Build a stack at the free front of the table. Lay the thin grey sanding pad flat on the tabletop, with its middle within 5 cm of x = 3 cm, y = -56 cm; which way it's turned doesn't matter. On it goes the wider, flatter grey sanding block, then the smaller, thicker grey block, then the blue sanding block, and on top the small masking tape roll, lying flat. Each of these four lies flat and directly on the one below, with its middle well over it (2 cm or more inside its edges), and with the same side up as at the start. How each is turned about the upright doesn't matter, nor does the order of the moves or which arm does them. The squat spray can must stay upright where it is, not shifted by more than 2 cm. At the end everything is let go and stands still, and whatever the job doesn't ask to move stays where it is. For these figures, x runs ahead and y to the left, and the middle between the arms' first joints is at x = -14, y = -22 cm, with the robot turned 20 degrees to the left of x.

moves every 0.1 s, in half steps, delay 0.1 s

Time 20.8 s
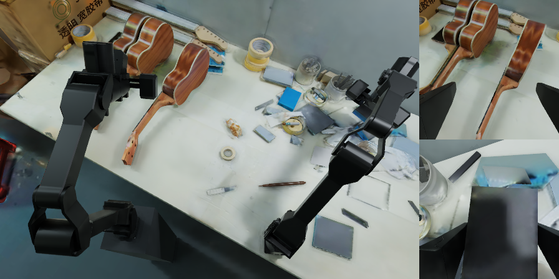C562 R644676371536588530565499424065 L446638370504563577600502493086

R513472380500514500500
R506476370500516500500
R495482366500516500500
R481490364500518500500
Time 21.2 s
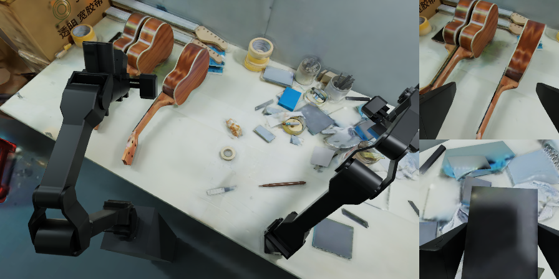C562 R645671346539588526556499417065 L446638370504563577600502493086

R473496362500518500500
R464506364498518501500
R453516369498518501500
R445526375500518500500
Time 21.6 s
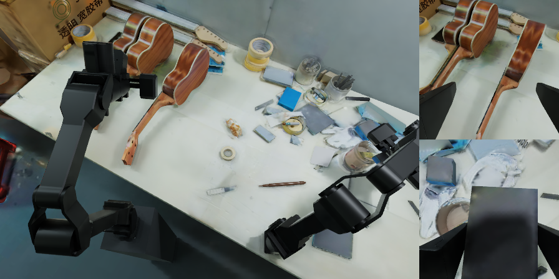C562 R638670318542588520545499411065 L446638370504563577600502493086

R437534385500518500500
R434542395500518500500
R431548404500516500500
R433554413500516500500
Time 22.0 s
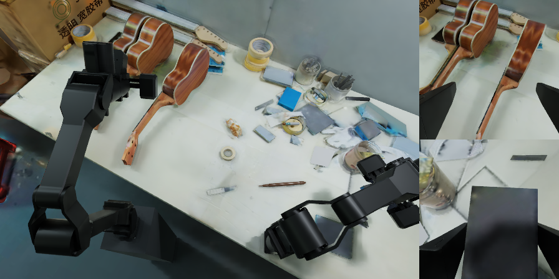C562 R625677296545588515533499406065 L446638370504563577600502493086

R433558427500516500500
R439560438500514500500
R443560448500512500500
R449556456500512500500
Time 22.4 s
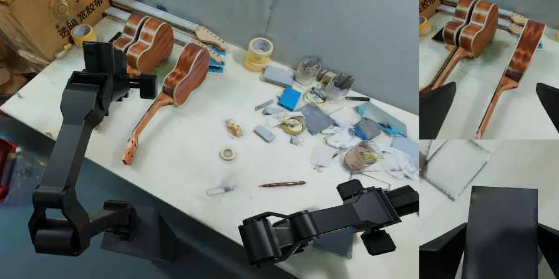C562 R612688283546588510523499403065 L446638370504563577600502493086

R456552465500510500500
R463546472500508500500
R470538479500508500500
R480528485
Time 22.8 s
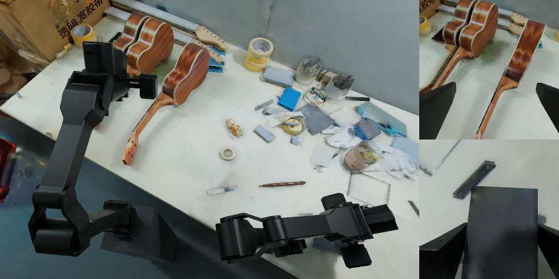C562 R604698277547588507517499401065 L446638370504563577600502493086

R490516493
R496506498
hold
hold
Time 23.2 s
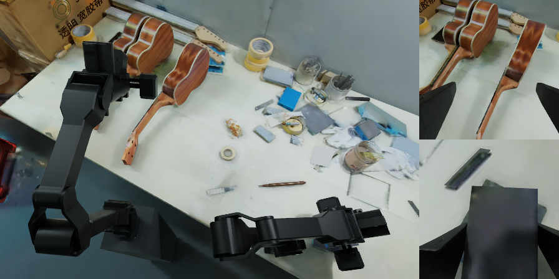C562 R603699277547588507516499401065 L446638370504563577600502493086

hold
hold
R499512498
R500522500
R500518500
